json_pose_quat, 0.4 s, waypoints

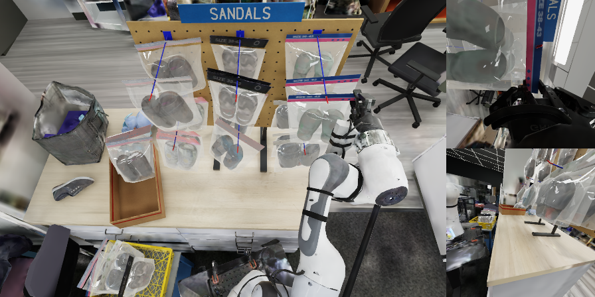R 386 -532 794, 91 -40 -15, 16 -2 99, 35. Camera 10 -1 1447, 48 -12 -87, -35 -94 -6
{"arm": {"position": [0.386, -0.532, 0.794], "rotation": [0.552, 0.626, 0.429, 0.345], "gripper": 0.035}}

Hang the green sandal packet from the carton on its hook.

{"arm": {"position": [0.423, -0.548, 0.798], "rotation": [0.558, 0.626, 0.426, 0.340], "gripper": 0.000}}
